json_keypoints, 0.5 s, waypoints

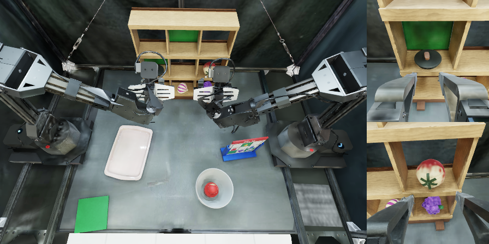R 195 -121 189, 95 2 -31, 2 -100 0, 58. L 193 97 189, 93 1 -38, 0 -100 0, 31. Camera -259 -7 723, 46 -1 -89, 1 -100 2
{"right": {"points": [81.1, -123.6, 226.9, 194.3, -82.2, 189.5, 195.9, -160.2, 189.2]}, "left": {"points": [81.7, 96.8, 234.2, 193.0, 71.9, 188.9, 192.7, 123.0, 189.1]}}

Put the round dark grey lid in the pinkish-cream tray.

{"right": {"points": [81.3, -123.9, 227.0, 194.5, -82.2, 189.6, 196.1, -160.7, 189.4]}, "left": {"points": [146.6, 95.7, 227.7, 257.9, 71.7, 182.3, 257.5, 122.0, 182.6]}}
